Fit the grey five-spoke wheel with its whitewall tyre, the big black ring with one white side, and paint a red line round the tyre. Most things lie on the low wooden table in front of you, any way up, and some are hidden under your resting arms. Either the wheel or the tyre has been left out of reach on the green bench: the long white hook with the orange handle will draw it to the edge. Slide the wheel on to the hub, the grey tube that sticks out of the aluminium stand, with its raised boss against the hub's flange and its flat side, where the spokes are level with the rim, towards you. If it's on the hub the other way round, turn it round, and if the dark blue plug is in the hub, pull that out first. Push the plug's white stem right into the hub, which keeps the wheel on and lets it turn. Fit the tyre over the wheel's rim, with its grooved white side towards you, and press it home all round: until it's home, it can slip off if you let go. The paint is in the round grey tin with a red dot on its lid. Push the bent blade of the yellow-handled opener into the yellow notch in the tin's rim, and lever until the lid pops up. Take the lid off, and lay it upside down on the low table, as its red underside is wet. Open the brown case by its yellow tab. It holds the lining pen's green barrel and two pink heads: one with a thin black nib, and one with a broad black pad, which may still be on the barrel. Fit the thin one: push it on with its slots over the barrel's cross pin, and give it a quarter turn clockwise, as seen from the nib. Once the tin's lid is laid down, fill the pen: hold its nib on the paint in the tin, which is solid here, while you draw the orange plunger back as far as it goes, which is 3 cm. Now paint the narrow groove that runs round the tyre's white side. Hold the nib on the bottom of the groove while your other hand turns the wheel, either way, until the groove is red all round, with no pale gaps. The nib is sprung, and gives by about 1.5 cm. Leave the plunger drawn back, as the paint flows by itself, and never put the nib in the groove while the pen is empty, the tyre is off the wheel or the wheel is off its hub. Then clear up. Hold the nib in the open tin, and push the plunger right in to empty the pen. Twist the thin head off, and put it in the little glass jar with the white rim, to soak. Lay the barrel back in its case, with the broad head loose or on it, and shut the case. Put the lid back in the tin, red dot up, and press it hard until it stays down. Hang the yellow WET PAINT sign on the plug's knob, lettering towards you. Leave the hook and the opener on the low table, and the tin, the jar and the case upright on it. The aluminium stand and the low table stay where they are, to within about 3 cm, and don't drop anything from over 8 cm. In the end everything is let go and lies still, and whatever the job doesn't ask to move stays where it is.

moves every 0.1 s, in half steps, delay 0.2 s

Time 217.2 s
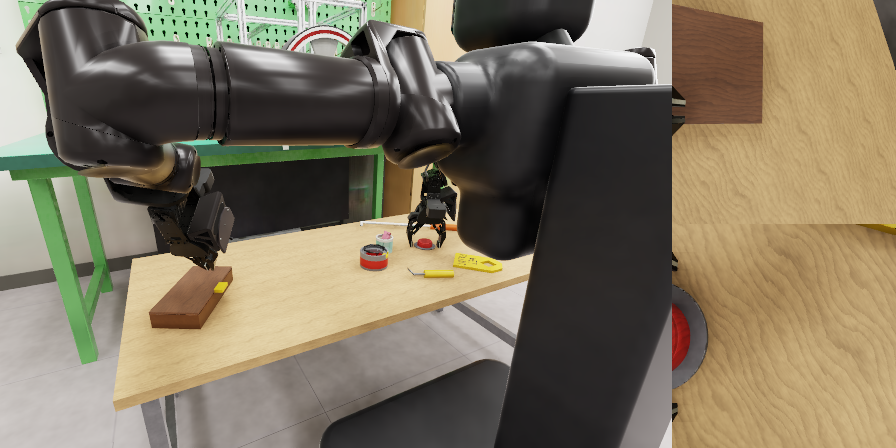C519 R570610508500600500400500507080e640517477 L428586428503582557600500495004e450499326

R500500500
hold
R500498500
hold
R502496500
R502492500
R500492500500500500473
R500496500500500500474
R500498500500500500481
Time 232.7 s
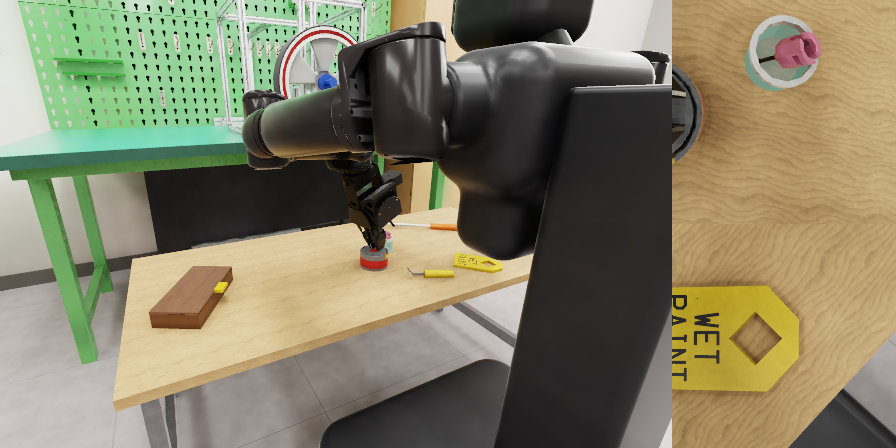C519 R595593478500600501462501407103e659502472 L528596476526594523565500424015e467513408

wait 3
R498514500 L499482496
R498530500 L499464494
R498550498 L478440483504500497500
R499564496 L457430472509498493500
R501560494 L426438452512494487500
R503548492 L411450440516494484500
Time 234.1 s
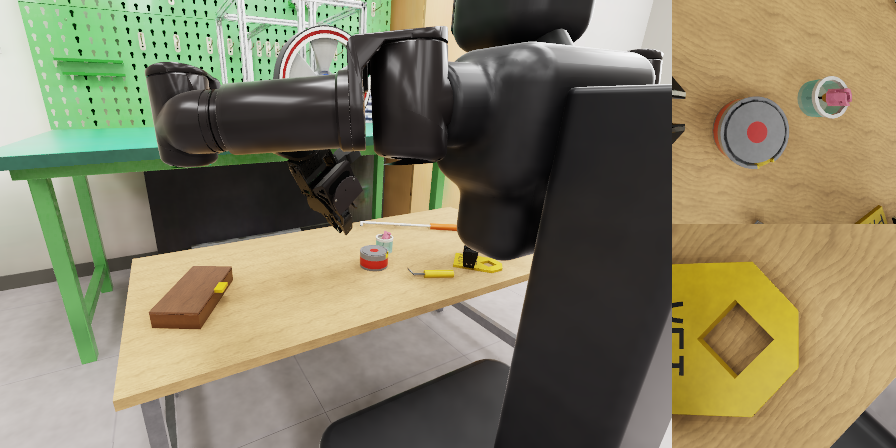C519 R595610478500600501462500407097e656508473 L500575458541582540570500428015e446506368

R500502500500500500488 L452484463507496491500
R500502500500500500488 L482494481
R500502500500500500488 L495498493
hold
hold
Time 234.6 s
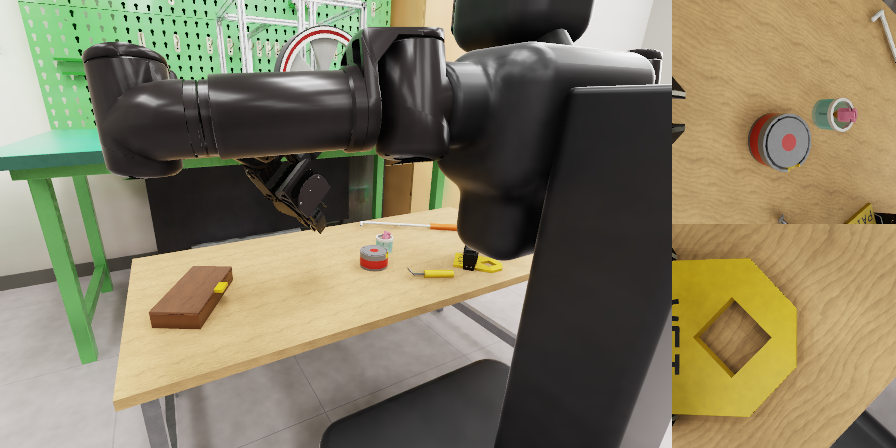C519 R595610478499600501462500407088e656508473 L489571450544577545572499431015e445504347

hold
R500480500
R500458500
R474432511493512509490
R449418519487524520490
R420418538479542534490
R401422545474554543490
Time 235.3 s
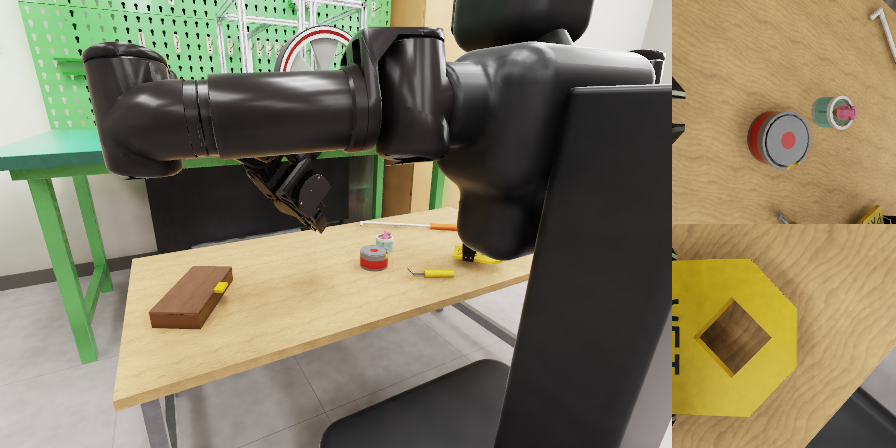C519 R590599478493600495455492411088e657505472 L489571449545577545572499430015e445504346

R396426553472558543490
R396428551472556543490
R395430548472556543490
R397430545470556544490
R399430543468556544490e507526493
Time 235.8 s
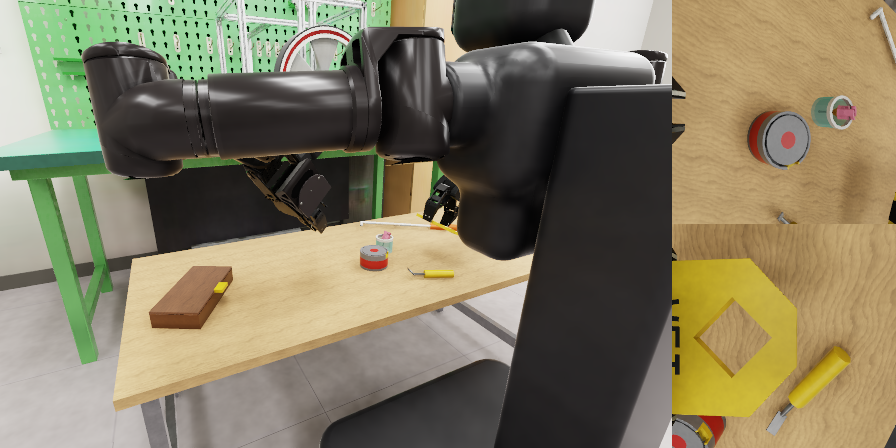C519 R563580488450585484430450449088e660504471 L489571449545577545572499430015e445504346

R401432543468556542490e505530493
R398432539468556544490
R399432533470554544490
R405432528468552544490
R412432524466550544490
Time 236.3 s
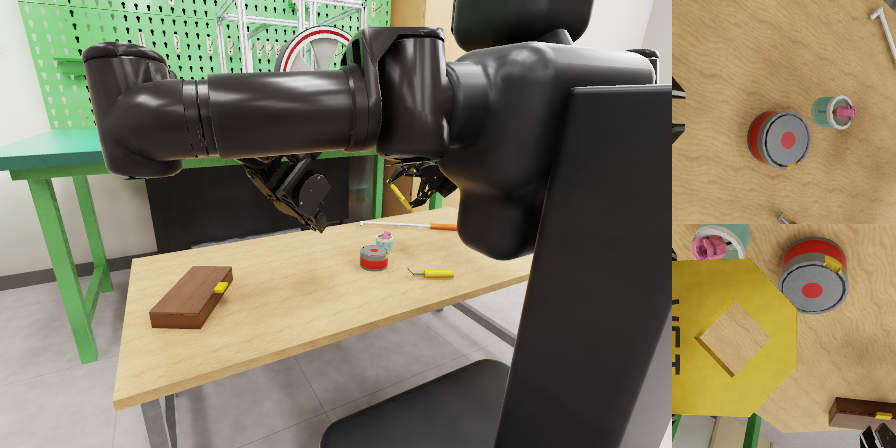C519 R537561501416555501446416503088e660509470 L489571449545577545572499430015e445504346

R427436520464546544490
R435436516464544546490
R449436515461544547490
R456436510459544549490
R460436511459542547490
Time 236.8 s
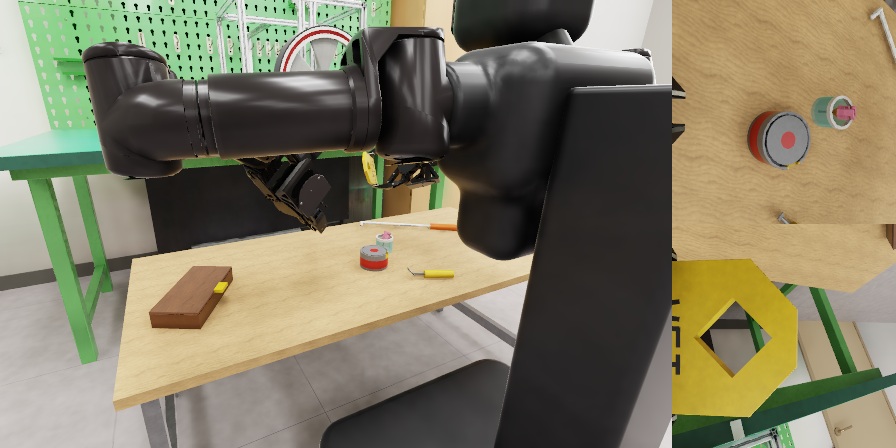C519 R519544508407521530495412547088e653517472 L489571449545577545572499430015e445504346

R460436509459542547490e441564502
R460432513461542549490e428574498
R460434513459542551490
R463434517459542549490
R463434519459544549490
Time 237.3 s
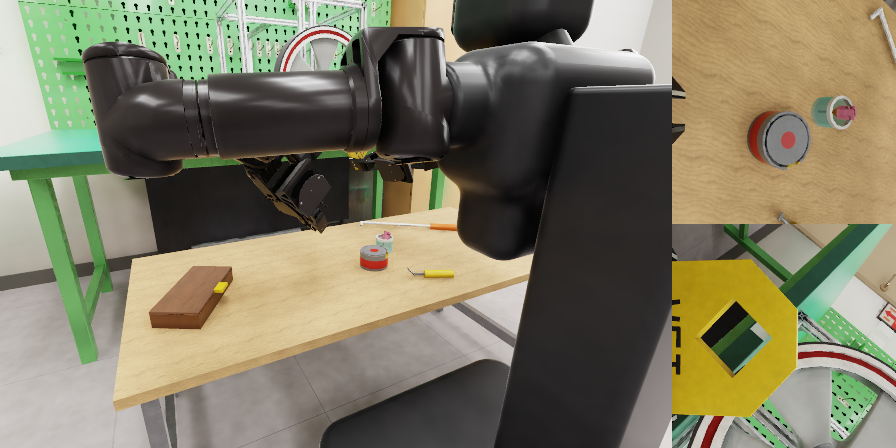C519 R509528512422500562552444564088e637531472 L489571449545577545572499430015e445504346

R465434520459544551490
R463438517459542549490
R472454516467532538490
R478466511476522527490
R493486509488512513490
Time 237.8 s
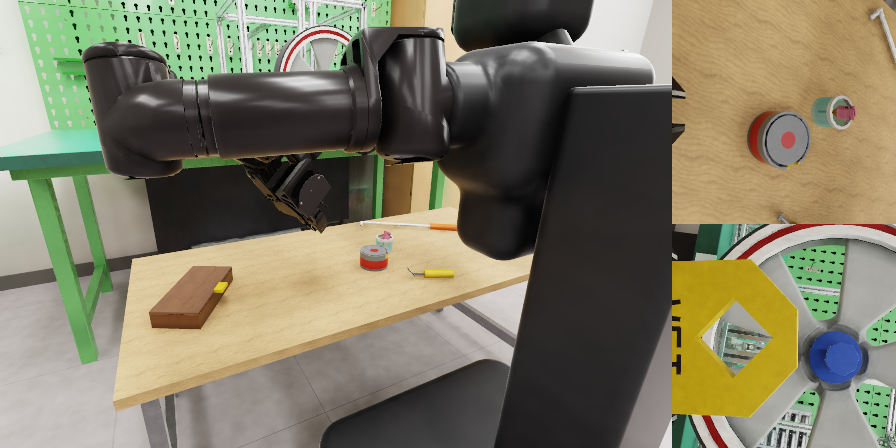C519 R501512516450499587587493549088e610542467 L489571449545577545572499430015e445504346

R496494501496504503490
R500498502
hold
hold
hold
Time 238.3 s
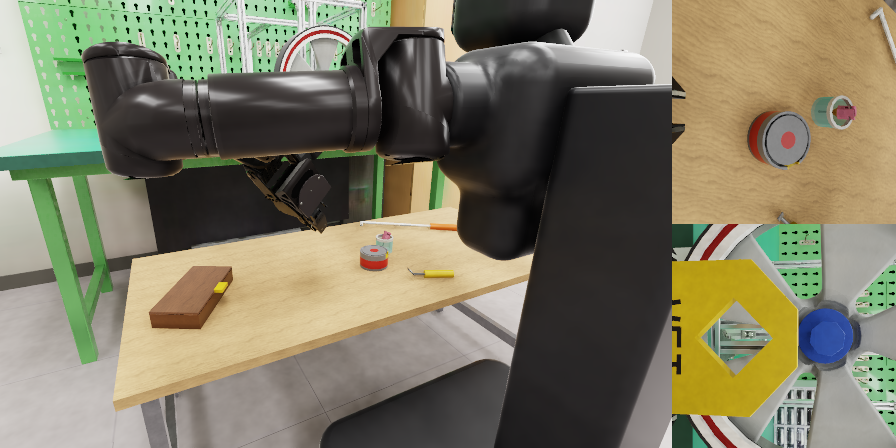C519 R500511517456501590590500544088e602543465 L489571449545577545572499430015e445504346

R497482508
R494466513
R491444521502500502490
R489434525e486448528
R490440529e492446531
R490450531
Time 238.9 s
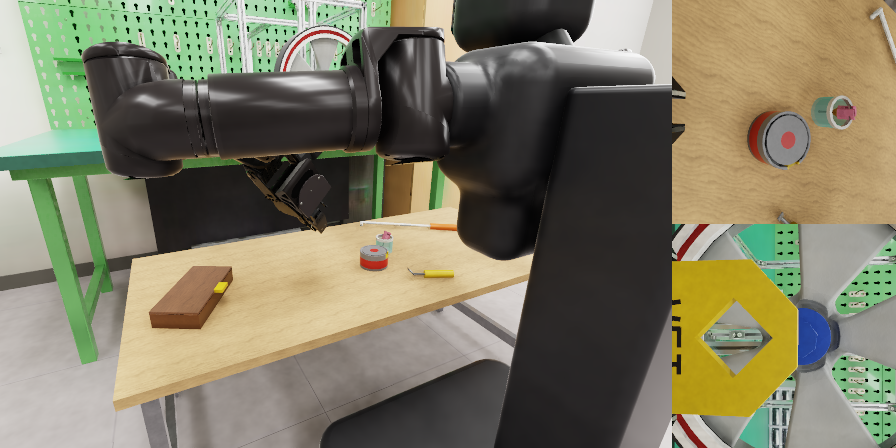C519 R498503521455502589589500545088e599538467 L489571449545577545572499430015e445504346

R488476529
R487492524
R494498515e505482511
R497498504e509486509
hold
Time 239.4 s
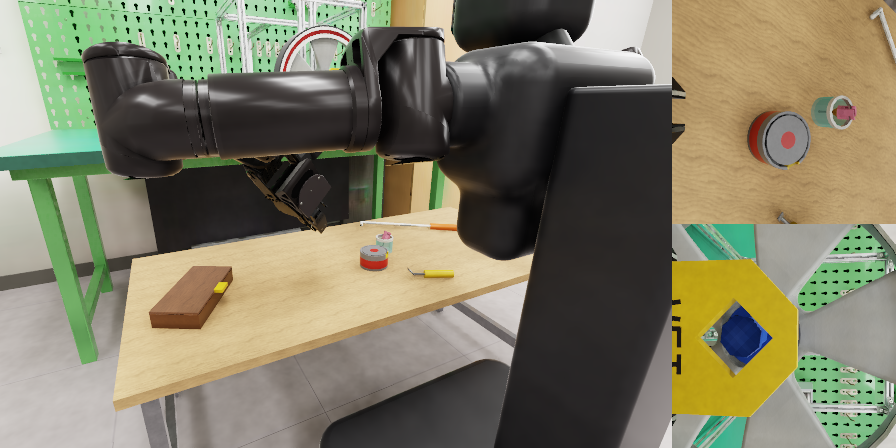C519 R495497527455501590590501545088e597531471 L489571449545577545572499430015e445504346

hold
hold
hold
R499500506
R497500510
R494500513
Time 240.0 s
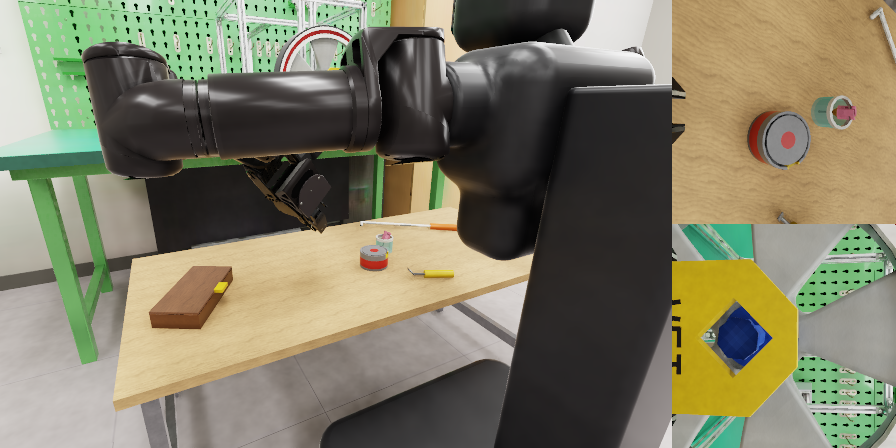C519 R495496527456501590590500544088e598528472 L489571449545577545572499430015e445504346

R494500513e507482511
R492498511e508478513
R494498511
R494498511
R494500511
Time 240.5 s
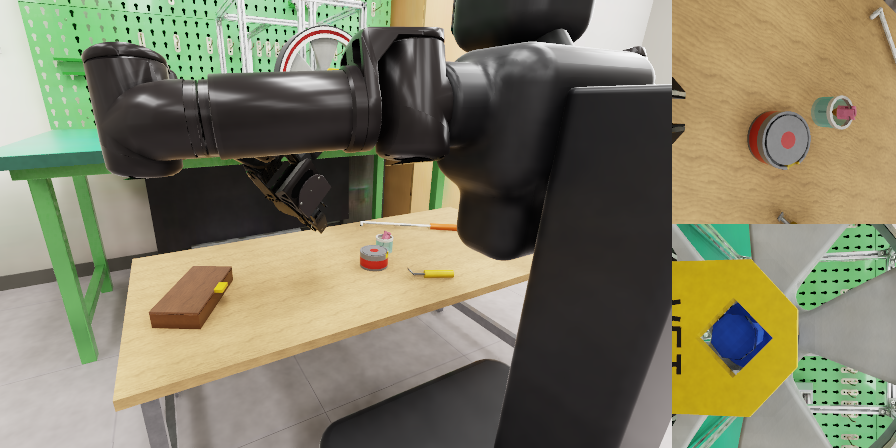C519 R494496530456501590590500544088e598526473 L489571449545577545572499430015e445504346

R494502511
R492504511e505486507
R495504507e507482509
R497504508
R495506509
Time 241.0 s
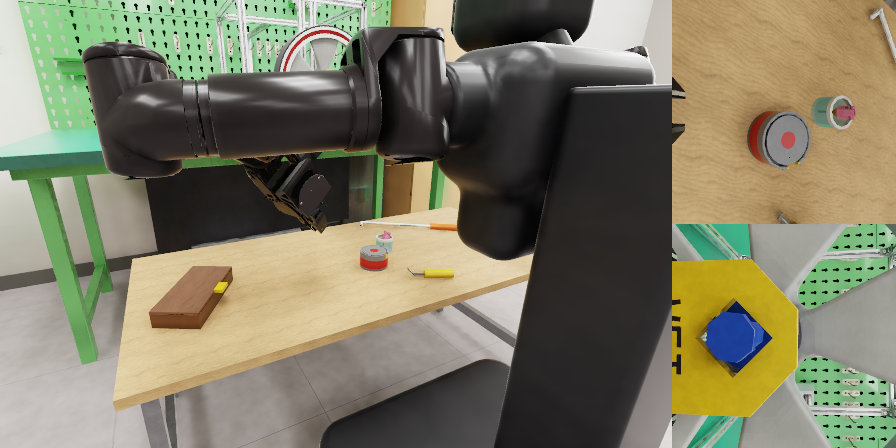C519 R493498533456501590590500544088e598524474 L489571449545577545572499430015e445504346

R495508507
R498502502
Re503494504
hold
hold
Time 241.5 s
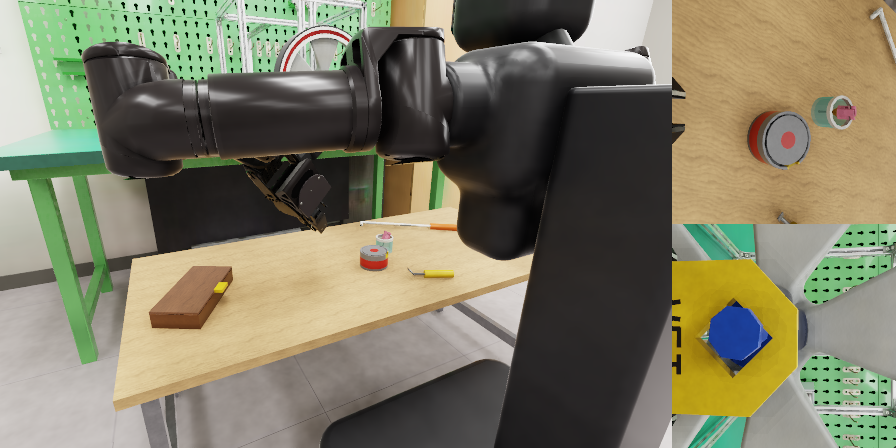C519 R492498534456501590590500544088e598523474 L489571449545577545572499430015e445504346

hold
hold
hold
R500500500502500500515
R500500500502500500515
R500502500500500500512
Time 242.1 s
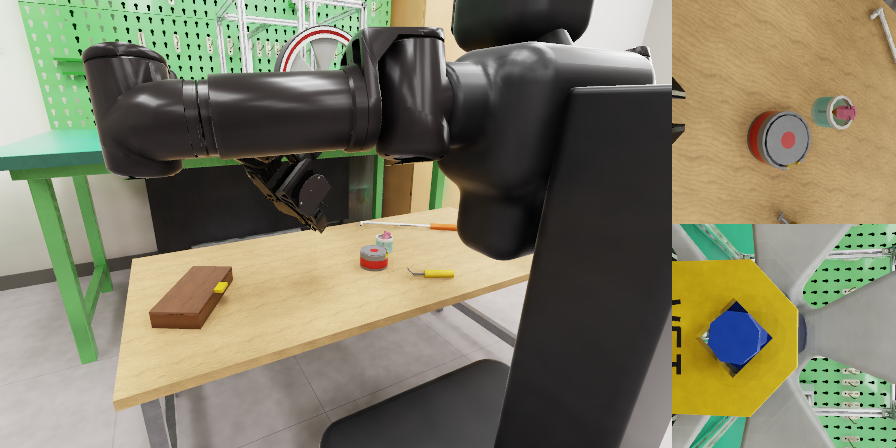C519 R492498534456500590590500544089e598522475 L489571449545577545572499430015e445504346

R498502500500500500505
hold
hold
hold
R509502477
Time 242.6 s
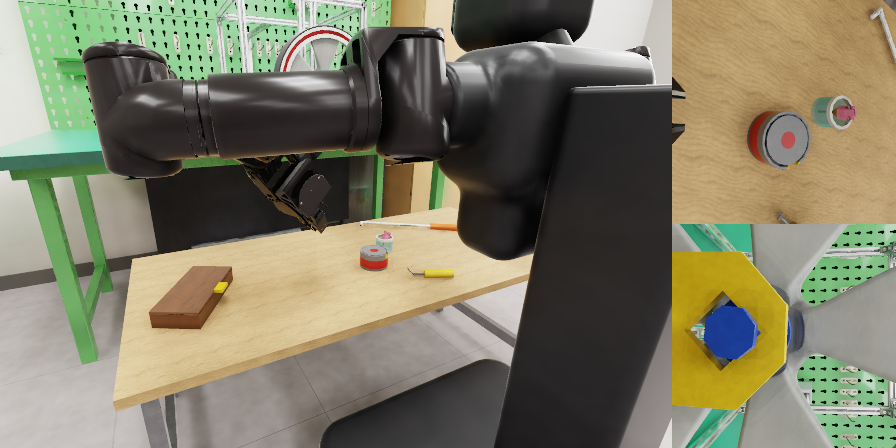C519 R492498535456500590590500544102e599523475 L489571449545577545572499430015e445504346

R520502456
R532502428
R542502411
R533502418
R525502435
R514502468
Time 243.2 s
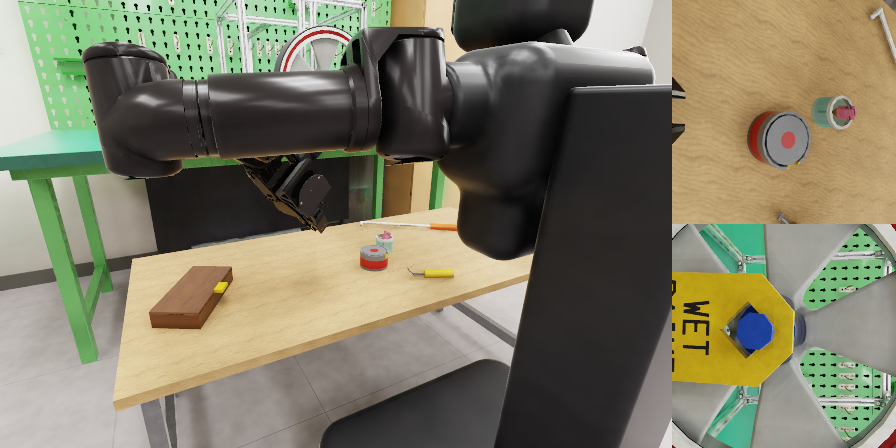C519 R500498518456499590590500544102e604526475 L489571449545577545572499430015e445504346

R504500488
hold
hold
hold
L500500500500500500540
L500500500500500500540
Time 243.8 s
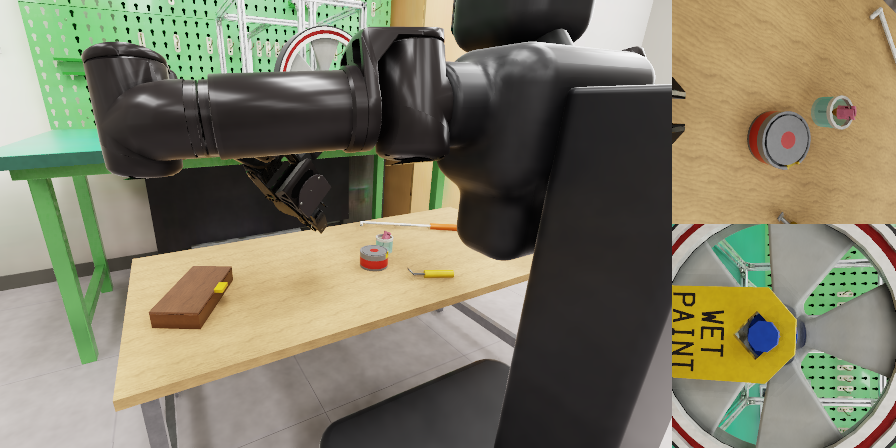C519 R502498514456499590590500544102e605528474 L489571449545577545572499430015e445504346

L500500500500500500540
L500500500500500500526
L500500500500500500515
L500500500500500500506
hold
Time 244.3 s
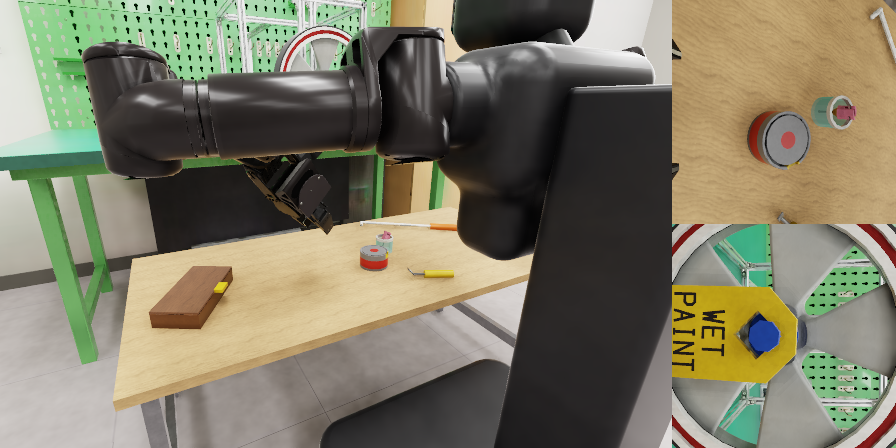C519 R502498514456500590590500544102e605528474 L489571449545577545572499430069e445504346

hold
hold
hold
hold
hold
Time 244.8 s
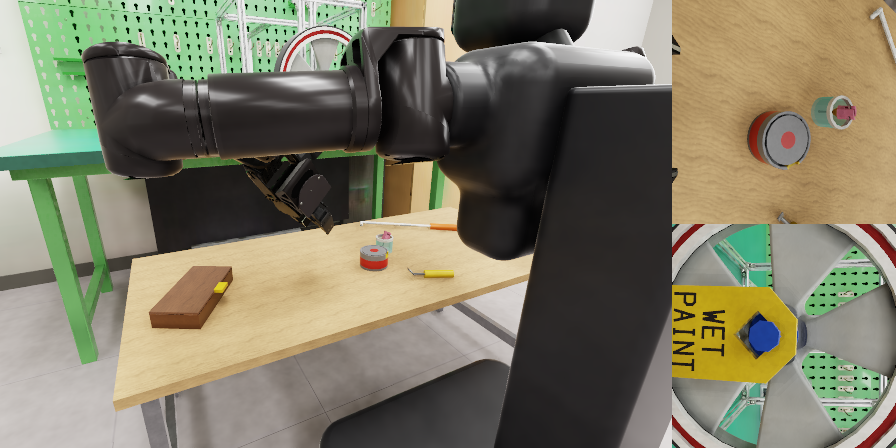C519 R502498514456500590590500544102e605528474 L489571449545577545572499430070e445504346

hold
hold
hold
hold
hold
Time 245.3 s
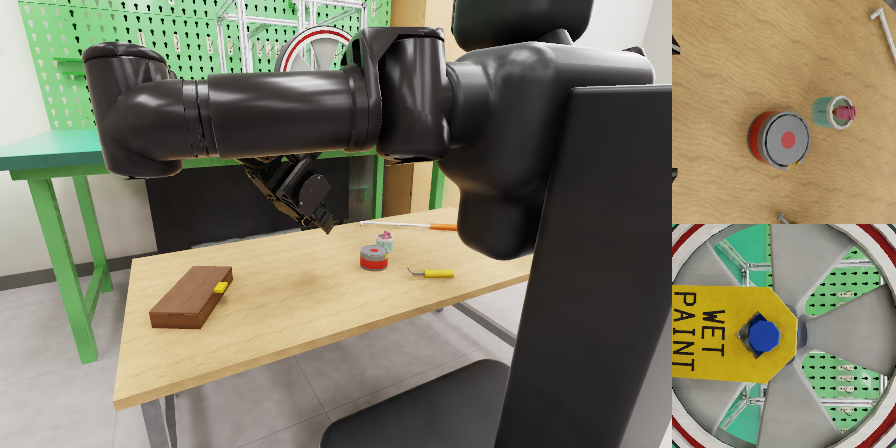C519 R502498514456500590590500544102e605528474 L489571449545577545572499430070e445504346

hold
hold
hold
hold
hold
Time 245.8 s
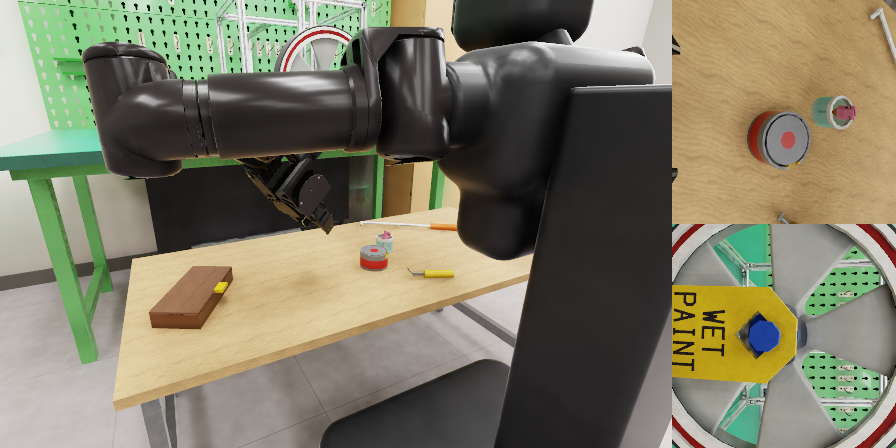C519 R502498514456500590590500544102e605528474 L489571449545577545572499430070e445504346

done
